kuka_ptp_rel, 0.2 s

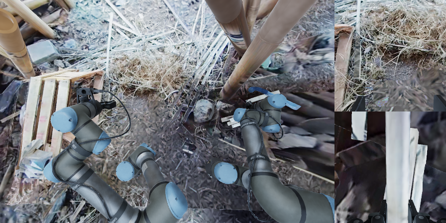R joints -102 -87 -123 -57 89 54, 390 -529 140, 4 -5 -100, -91 -41 -1, 28. L joints -45 -53 -108 -85 71 40, 377 369 442, 51 2 -86, 1 -100 -1, 87. Camera 144 13 1141, 25 4 -97, 1 -100 -4

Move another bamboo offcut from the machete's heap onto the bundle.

R: PTP_REL {A1 1.37, A2 -1.85, A3 -4.33, A4 5.81, A5 0.11, A6 6.22}
R: GRIP(0.0)
